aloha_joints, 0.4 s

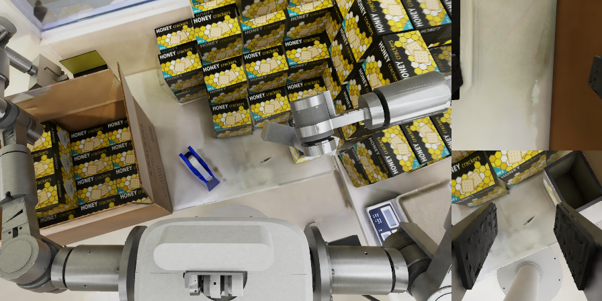R joints 35 81 -2 -115 98 84 120, 347 -168 373, 42 2 -91, -21 -97 -12, 40. L joints -164 -64 166 -4 -103 95 92, 578 584 163, -16 -45 -88, -90 -31 32, 93. Camera 52 -37 1179, 29 5 -95, 0 -100 -5
[-2.855, -1.119, 2.891, -0.070, -1.798, 1.667, 1.600, 0.99, 0.603, 1.422, -0.031, -2.014, 1.715, 1.472, 2.091, 0.43]

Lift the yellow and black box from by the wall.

[-2.877, -1.352, 2.672, 0.249, -1.417, 1.475, 1.732, 1.00, 0.603, 1.422, -0.031, -2.014, 1.715, 1.472, 2.091, 0.42]
